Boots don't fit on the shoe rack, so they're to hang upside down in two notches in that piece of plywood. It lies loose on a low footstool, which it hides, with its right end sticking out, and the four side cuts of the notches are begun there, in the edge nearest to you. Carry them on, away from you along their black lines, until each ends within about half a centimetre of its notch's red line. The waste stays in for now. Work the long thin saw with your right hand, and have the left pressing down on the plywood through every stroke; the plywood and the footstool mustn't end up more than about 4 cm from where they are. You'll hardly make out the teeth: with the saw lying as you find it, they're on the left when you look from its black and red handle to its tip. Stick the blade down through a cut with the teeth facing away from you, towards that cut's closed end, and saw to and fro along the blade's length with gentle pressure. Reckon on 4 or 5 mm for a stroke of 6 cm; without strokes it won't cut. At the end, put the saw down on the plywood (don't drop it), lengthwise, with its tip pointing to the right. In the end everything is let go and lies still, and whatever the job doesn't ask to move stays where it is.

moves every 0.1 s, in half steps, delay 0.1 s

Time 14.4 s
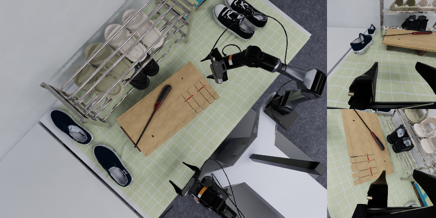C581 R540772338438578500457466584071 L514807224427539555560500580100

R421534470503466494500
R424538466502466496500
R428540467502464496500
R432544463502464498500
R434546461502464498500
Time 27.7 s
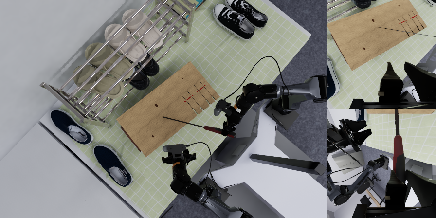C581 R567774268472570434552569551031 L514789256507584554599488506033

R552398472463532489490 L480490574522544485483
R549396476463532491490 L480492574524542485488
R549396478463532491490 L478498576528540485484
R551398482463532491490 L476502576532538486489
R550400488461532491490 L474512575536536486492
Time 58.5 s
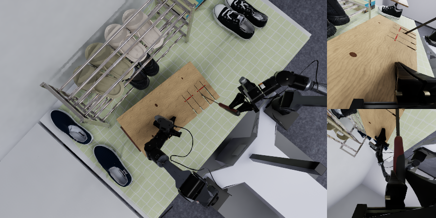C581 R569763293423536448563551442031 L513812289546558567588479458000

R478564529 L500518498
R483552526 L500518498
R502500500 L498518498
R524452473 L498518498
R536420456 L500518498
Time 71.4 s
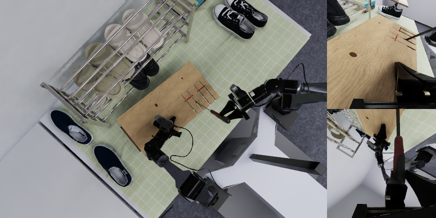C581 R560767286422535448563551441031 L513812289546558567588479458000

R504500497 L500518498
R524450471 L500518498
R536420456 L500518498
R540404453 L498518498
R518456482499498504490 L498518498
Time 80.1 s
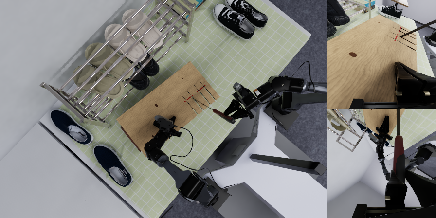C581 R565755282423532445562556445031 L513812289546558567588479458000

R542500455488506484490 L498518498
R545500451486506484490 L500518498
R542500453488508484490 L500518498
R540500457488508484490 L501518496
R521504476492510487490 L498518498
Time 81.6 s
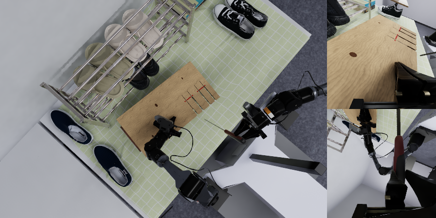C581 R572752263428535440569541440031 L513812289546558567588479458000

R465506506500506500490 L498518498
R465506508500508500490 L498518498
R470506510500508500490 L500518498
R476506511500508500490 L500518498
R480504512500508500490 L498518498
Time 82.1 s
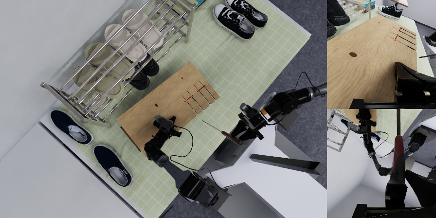C581 R569752262428535440569541441031 L513812289546558567588479458000

R480504512500508500490 L498518498
R480506512500508500490 L500518498
R480508512500508500490 L500518498
R484506512500508500490 L498518498
R491506509 L498518498
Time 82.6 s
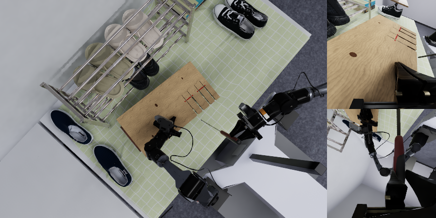C581 R567752262426534441568541439031 L513812289546558567588479458000

R495504505 L500518498
R498506502 L500518498
R500506500 L500518498
R502504500 L498518498
L500518498
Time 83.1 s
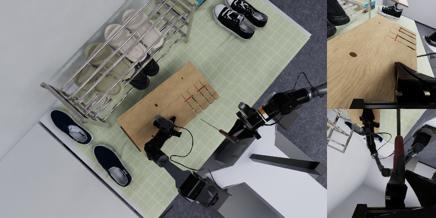C581 R566752263425534443567541438031 L513812289546558567588479458000

L498518498
L498518498
L500518498
L500518498
L498518498
L498518498
R493504507502498502490 L498518498
R484510518503498504490 L500518498
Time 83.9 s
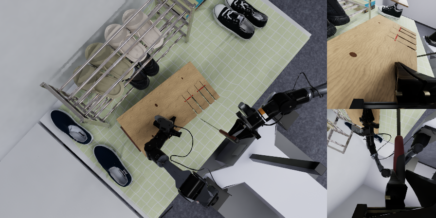C581 R566753263425535443567541438031 L513812289546558567588479458000

R477520525505498507490 L500518498
R477530525505498505490 L498518498
R474544529504496502490 L498518498
R469554534504496502490 L498518498
R467560540504496502490 L500518498
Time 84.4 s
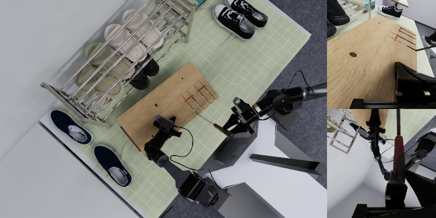C581 R561759271423533445564546439031 L513812289546558567588479458000

R466560542504496502490 L500518498
R469556540503494504490 L498518498
R488508513503494504490 L498518498
R510462487502494502490 L500518498
R524424467 L500518498
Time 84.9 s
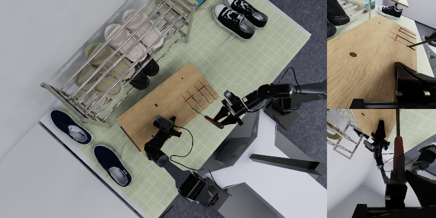C581 R555767278423535447563549440031 L513812289546558567588479458000

R531404460498496504490 L498518498
R514452484498496504490 L498518498
R493508511 L500518498
R484532518 L500518498
R479552524 L498518498
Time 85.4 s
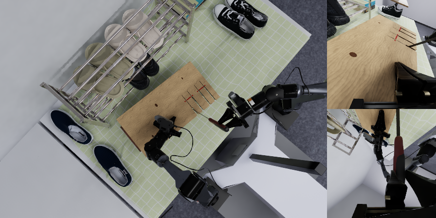C581 R557761276423534446564549440031 L513812289546558567588479458000

R477562525502496502490 L499518496
R482550518 L500518498
R501498496499494504490 L500518498
R519448474499494504490 L500518498
R529418459498494502490 L499518496
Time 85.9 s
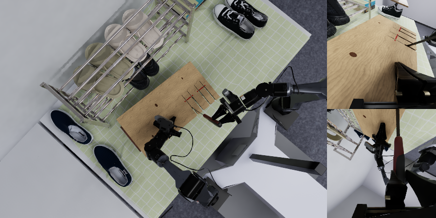C581 R554768280423535447563549440031 L513812289546558567588479458000

R534400454 L500518498
R514452484 L500518498
R493508511499498504490 L498518498
R483532520 L500518498
R479552524 L500518498
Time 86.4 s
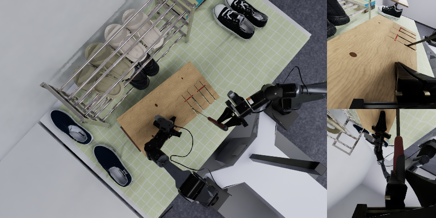C581 R556761277423534446564550441031 L513812289546558567588479458000

R476562527 L498518498
R481550520 L501518496
R501498494 L500518498
R520448472 L498518498
R529418459 L498518498
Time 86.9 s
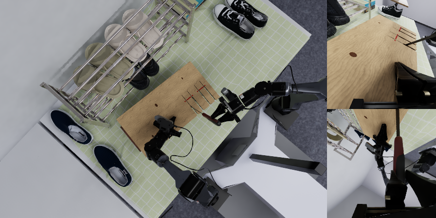C581 R553768281423535447563550441031 L513812289546558567588479458000

R534402454 L500518498
R512452481 L498518498
R493506511499498504490 L500518498
R483532520 L500518498
R477552525 L498518498
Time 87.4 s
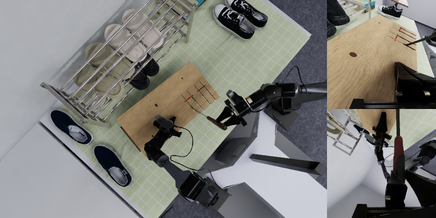C581 R555762278423534446563550441031 L513812289546558567588479458000

R474560527 L498518498
R481548522 L498518498
R501496496499496504490 L498518498
R520448472499496504490 L500518498
R529416459 L498518498
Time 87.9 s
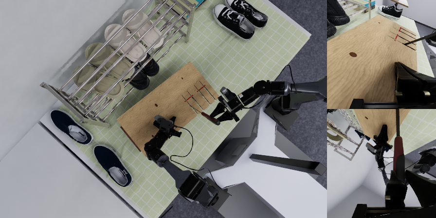C581 R553769282423535447563550441031 L513812289546558567588479458000

R534400456499496504490 L498518498
R512450483 L500518498
R493506511 L500518498
R483532522501496506490 L500518498
R476552527501496504490 L498518498
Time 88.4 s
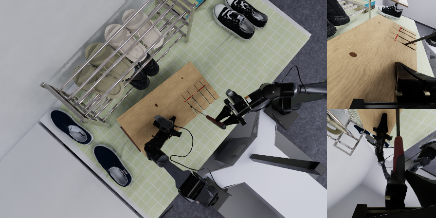C581 R554762279423534447563551441031 L513812289546558567588479458000

R474560529 L498518498
R479546522 L500518498
R501496496499496504490 L501518496
R520448472499496504490 L498518498
R531418460 L498518498
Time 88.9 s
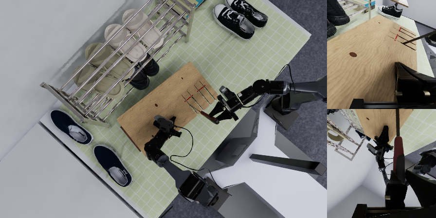C581 R552769283423535447563551442031 L513812289546558567588479458000

R534400454499496504490 L500518498
R512450481499496506490 L498518498
R491504511 L498518498
R481530522501496506490 L500518498
R476550527 L500518498
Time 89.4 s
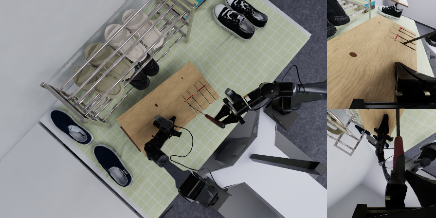C581 R553762280423534447563552442031 L513812289546558567588479458000

R474560529 L500518498
R479548524 L501518496
R501494496 L498518498
R520446472 L498518498
R532416458 L498518498
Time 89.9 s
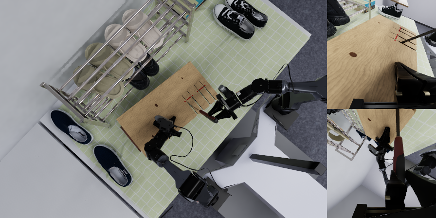C581 R551770284422535448563552442031 L513812289546558567588479458000

R536398452 L498518498
R515450480 L500518498
R493504507 L498518498
R484530518 L500518498
R477548525 L500518498
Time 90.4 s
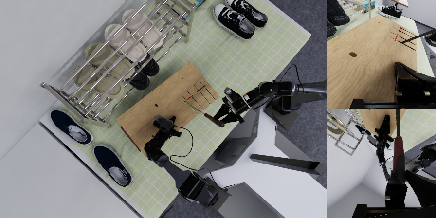C581 R553763281422534447563552442031 L513812289546558567588479458000

R474558527 L499518496
R479548522 L500518498
R498502500 L500518498
R515458480499496504490 L498518498
R524432467 L500518498
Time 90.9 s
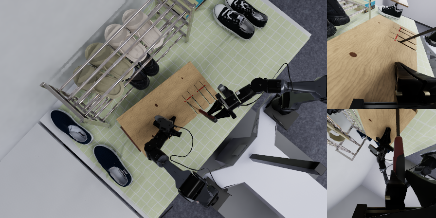C581 R550770286422535448563553442031 L513812289546558567588479458000

R529418461 L500518498
R525426465 L498518498
R520440472 L498518498
R512460481 L499518496
R507472489 L500518498
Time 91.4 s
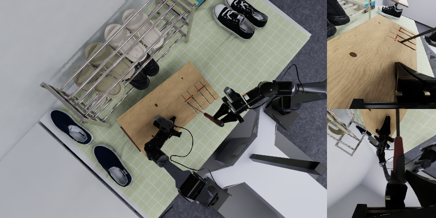C581 R554760280423535447563553443031 L513812289546558567588479458000

R505480493 L500518498
R505482493 L500518498
R505482493 L498518498
R503482492 L498518498
R503486494 L500518498
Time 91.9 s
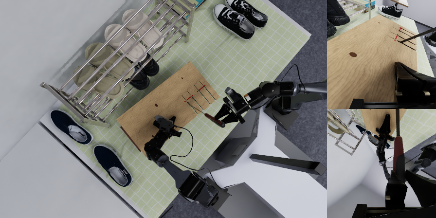C581 R554759280422535447563552442031 L513812289546558567588479458000

R503488494 L498518498
R503490494 L498518498
R502492496 L498518498
R502496498 L498518498
L500518498
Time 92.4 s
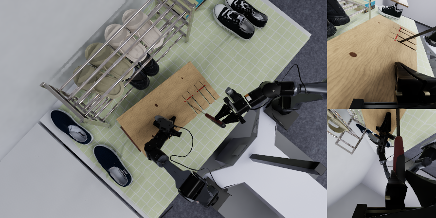C581 R554757279422534447562553443031 L513812289546558567588479458000

L500518498
L498518498
L498518498
L500518498
L500518498
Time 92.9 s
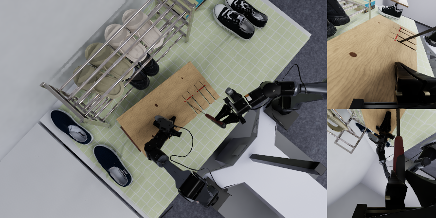C581 R555757279423534446563553443031 L513812289546558567588479458000

L498518498
L498518498
L500518498
L498518498
L498518498
L500518498
L498518498
L498518498
L500518498
L501518496
R488520519 L500518498
R475540537 L498518498
R468558542 L498518498
R466572544 L500518498
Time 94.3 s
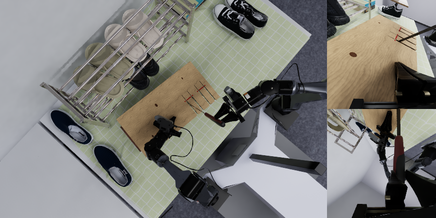C581 R552760282423532445563553443031 L513812289546558567588479458000

R469574540 L498518498
R473572539 L500518498
R490536517 L500518498
R506502499 L499518496
R516476486 L498518498
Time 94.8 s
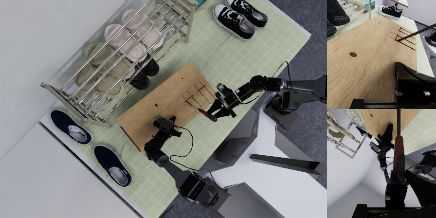C581 R549768286423532445563554443031 L513812289546558567588479458000

R521462480 L500518498
R521458478 L500518498
R519458480 L499518496
R516468484 L499518496
R512476487 L500518498
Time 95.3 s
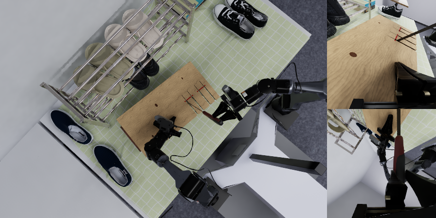C581 R553759281423532445563554444031 L513812289546558567588479458000

R512488487 L500518498
R512496487 L498518498
R511500489499504496490 L498518498
R509502491497504494490 L501518496
R507504491497504494490 L500518498
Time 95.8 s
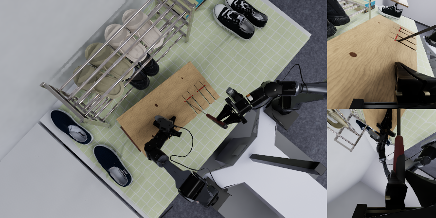C581 R556755278423532445562555444031 L513812289546558567588479458000

R507504489497504492490 L498518498
R507502491497504494490 L499518496
R505502493497504494490 L501518496
R500502498497504496490 L500518498
R498506502497504496490 L498518498
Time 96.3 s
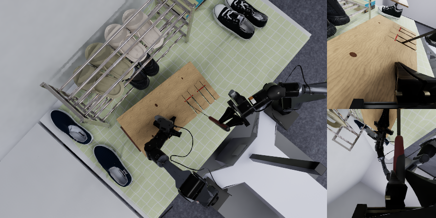C581 R558754275423533445563553444031 L513812289546558567588479458000

R498506504499504496490 L498518498
R496506503 L501518496
R496506503497504496490 L500518498
R498506502 L498518498
R498506502 L499518496
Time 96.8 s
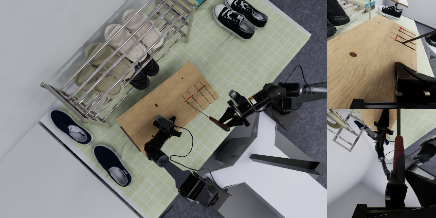C581 R557754276423533445563553443031 L513812289546558567588479458000

R498506502 L500518498
R500506500 L500518498
R500506500 L498518498
R500506500 L500518498
R500506500 L501518496
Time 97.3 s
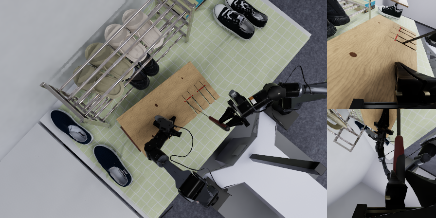C581 R557754276423533446563552442031 L513812289546558567588479458000

R500506500 L499518496
R500506500 L498518498
R500506500 L500518498
R508484487 L498518498
R517462474 L498518498
R526434471498502498490 L498502498496502499514
R531412478498504498490 L498488498496502498509
R522428519499508494490 L491470491496500499522
R515456556502510486490 L482452484498494504517
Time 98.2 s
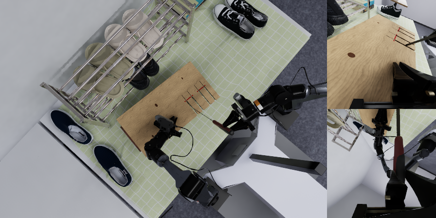C581 R561745272424536446564548441031 L514812288547559566587477457017

R507480567504510484490 L482444484501494504509
R504486575506510485490 L473438474503488506512
R500490581504510482490 L470434466505486505512
R499494572504510482490 L472440464505486505506
R497496574504510482490 L471448456506482503500
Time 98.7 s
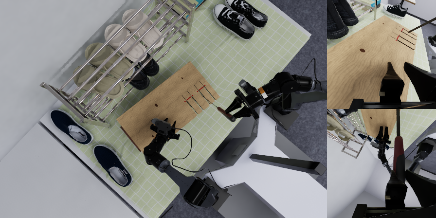C581 R561743288425547454565541436031 L507805283537563569593482467037

R494496578504510482490 L470454450504478502500
R495496570504508486490 L476458455504480502500
R491510557505504491490 L473460446503478504500
R488526549505502493490 L470460436503474506500
R485544538 L467462425503468506500
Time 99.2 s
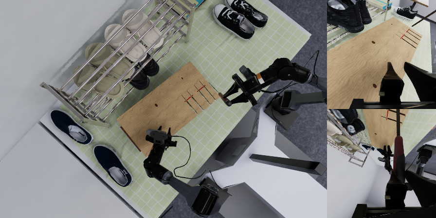C581 R560745302427556460564536432031 L499801272522565573598486484037

R487558527 L468464421501464508500
R478562515 L472470420501464508500
R466556510 L476474420501462508500
R450538496500500502490 L487478448503476506500
R438524478 L497478475504490502500
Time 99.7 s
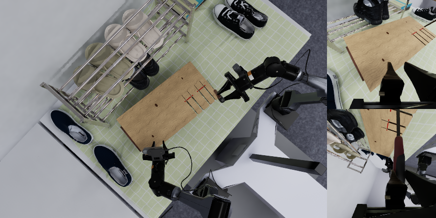C581 R555758306429558461566535433031 L492799256497567574599492511037

R434514463 L503478494
R431508457498500502490 L508478501506502501500
R429508459 L508478503506502501500
R426510460498502502490 L508478503506502501500
R424518462498502500490 L508480503506502499500
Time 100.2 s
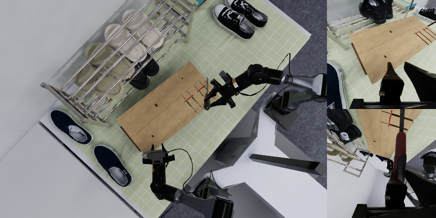C581 R542764298431561460567532433031 L492798255495567574599493512037

R424524464500502500490 L507484505
R439518472 L505488505
R441522476500502502490 L501492504
R437528476500502502490 L498494502
R444522479 L498496502
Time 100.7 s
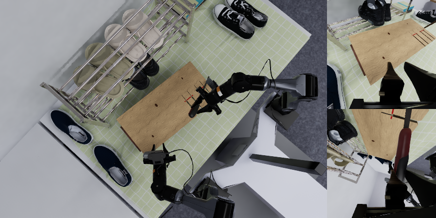C581 R530773293434564461568529432031 L493797256497566575599492511037

R444530481500502502490
R442534480500502500490
R450528483
R452536484500502500490
R449542485
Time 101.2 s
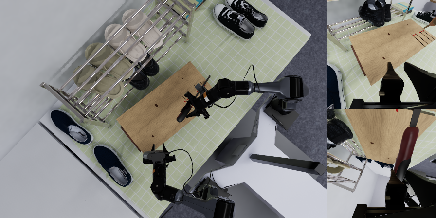C581 R521783289436566462568526432031 L493797256497565576599492512037

R455536488500502502490
R455542488500502500490
R455548488498502500490
R461538489
R463540493500502500490
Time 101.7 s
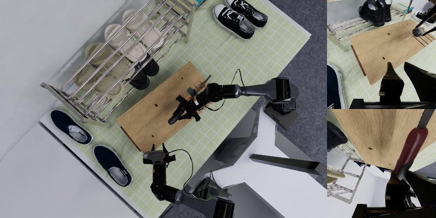C581 R513796288438569463568524431031 L493796256497565576599492512037

R467536494498502498490
R471528492
R474524495500500500490
R478518495502500500490
R480514495502502500490
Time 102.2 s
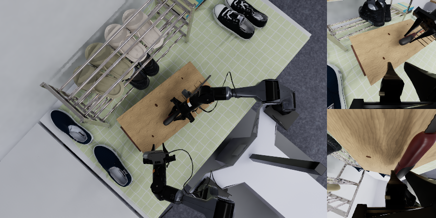C581 R508805288440571463569522431031 L493796256497565576599492512037

R482510496502502500490
R484506496502500500490
R486506496502500500490
R488506496502500498490
R491506495
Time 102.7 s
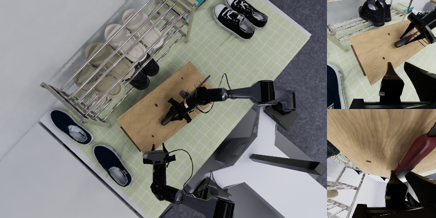C581 R506809288441573466568522430031 L493796256497565576599492512037

R493504495
R497500494
R499496494
R499492494
R499492494
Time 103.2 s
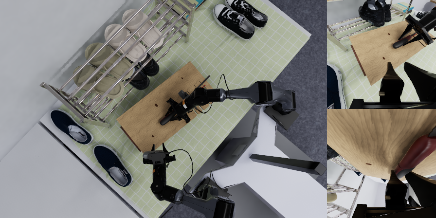C581 R505811288442574466568521430031 L493796256497565576599492512037

R499492494
R499492494
R499492494
R499492496
R498494498
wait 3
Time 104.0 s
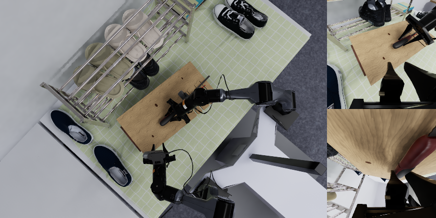C581 R505810288442574466568522430031 L493796256497565576599492512037

hold
R500498500500500498514
R500496500500500498513
R500496502500500500523
R504504502500500498513
R511500507502500496508
R514492514
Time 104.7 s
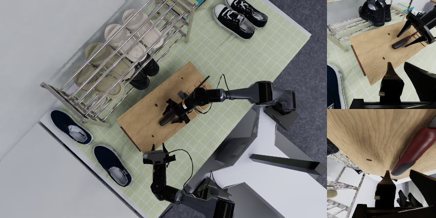C581 R504808287441573465568522430055 L493796256497565576599492512037

R529474524500500498508
R540460531500500498507
R553456531502502496508
R560456522502500496505
R565460508502500496506
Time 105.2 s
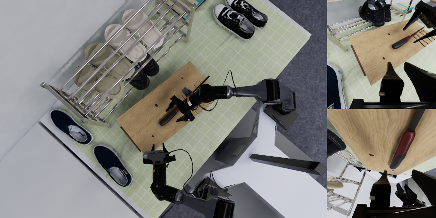C581 R511798290440572465568522430067 L493796256497565576599492512037

R569466499
R548486502
R528502504
R515514506503500494500
R513518506503500494500
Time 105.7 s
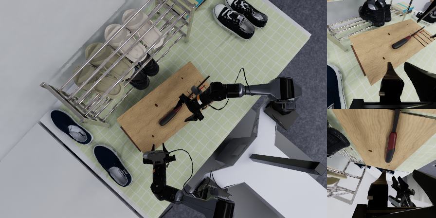C581 R518792290440572465568523430071 L493796256497565576599492512037

R511516505503500494500
R508512503
R504506502
R502504502
hold
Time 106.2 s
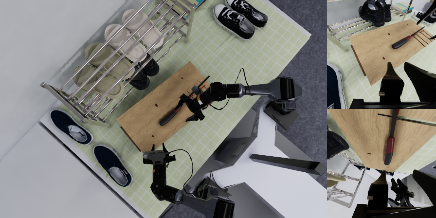C581 R519794290441573466568522430071 L493796256497565576599492512037

hold
hold
hold
hold
hold
